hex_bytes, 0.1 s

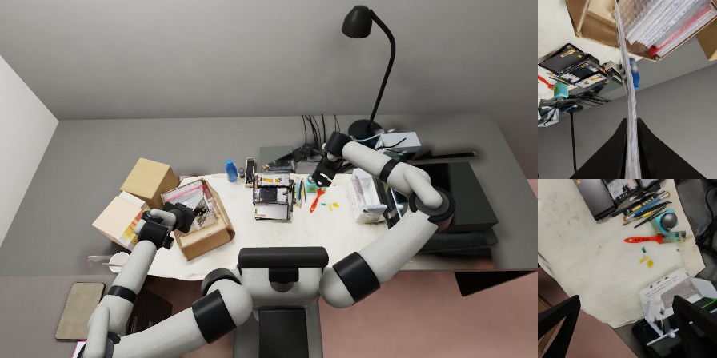R 188 904 569, -8 99 7, 52 -1 86, 89. L -279 913 439, 17 75 64, -88 -18 43, 10. Camera 1226, -1 85 52, 100 1 0

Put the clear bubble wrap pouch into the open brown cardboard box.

80080080080080080000083B7E18568047E5803FFF
